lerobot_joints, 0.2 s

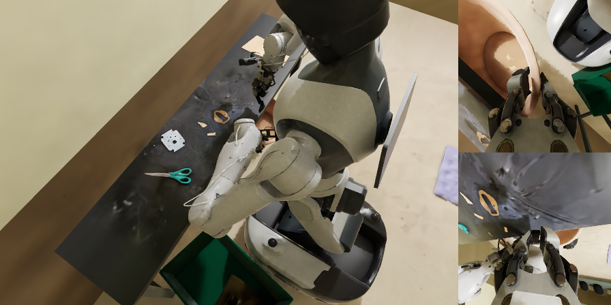R joints 54 -41 -62 -137 101 38 -11, 283 -158 63, 17 24 -96, -39 -88 -29, 16. L joints 48 -55 -9 -120 93 -56 -32, 170 -25 -60, -11 -48 -87, -57 75 -34, 15. Camera -25 559 996, 25 -40 -88, -85 -53 0
{"right_j1.pos": 53.7, "right_j2.pos": -41.0, "right_j3.pos": -62.0, "right_j4.pos": -137.5, "right_j5.pos": 101.0, "right_j6.pos": 37.7, "right_j7.pos": -11.0, "right_grip.pos": 14, "left_j1.pos": 47.5, "left_j2.pos": -55.0, "left_j3.pos": -9.5, "left_j4.pos": -119.6, "left_j5.pos": 92.6, "left_j6.pos": -55.9, "left_j7.pos": -31.7, "left_grip.pos": 12}

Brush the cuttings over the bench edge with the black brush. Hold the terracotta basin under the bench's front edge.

{"right_j1.pos": 57.5, "right_j2.pos": -40.2, "right_j3.pos": -61.2, "right_j4.pos": -137.4, "right_j5.pos": 102.0, "right_j6.pos": 39.9, "right_j7.pos": -8.6, "right_grip.pos": 0, "left_j1.pos": 47.5, "left_j2.pos": -55.0, "left_j3.pos": -9.5, "left_j4.pos": -119.6, "left_j5.pos": 92.6, "left_j6.pos": -55.9, "left_j7.pos": -31.7, "left_grip.pos": 0}
